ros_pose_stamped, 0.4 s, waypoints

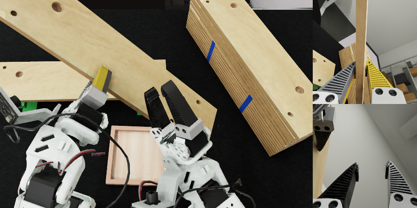R 143 -21 277, 68 48 55, -27 -53 80, 26. L 181 52 247, 95 -30 -10, -9 -55 83, 8. Camera -13 -6 573, 43 -3 -90, 0 -100 3
right_pose: {position: {x: 0.1431, y: -0.0207, z: 0.2766}, orientation: {x: 0.276, y: 0.386, z: 0.830, w: 0.292}}
right_gripper: {position: 0.0260}
left_pose: {position: {x: 0.1810, y: 0.0520, z: 0.2471}, orientation: {x: 0.698, y: 0.247, z: 0.537, w: 0.405}}
left_gripper: {position: 0.0080}

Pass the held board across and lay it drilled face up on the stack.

right_pose: {position: {x: 0.1456, y: 0.0093, z: 0.2438}, orientation: {x: 0.276, y: 0.462, z: 0.798, w: 0.272}}
right_gripper: {position: 0.0248}
left_pose: {position: {x: 0.2031, y: 0.0559, z: 0.2313}, orientation: {x: 0.630, y: 0.354, z: 0.483, w: 0.493}}
left_gripper: {position: 0.0000}
